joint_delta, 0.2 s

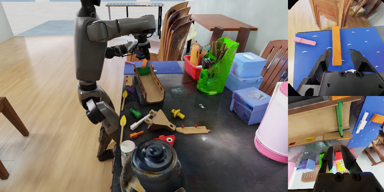R joints -107 -38 97 -22 -9 30 69, 274 -12 158, 31 -1 -95, 36 92 11, 18. L joints -34 -2 13 10 -36 25 64, 346 206 69, 50 54 -68, 82 -55 16, 49. Camera -124 -886 519, 33 78 -54, 92 -39 0

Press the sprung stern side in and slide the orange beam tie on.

R500500500500500500500501 L460502503555509513528499
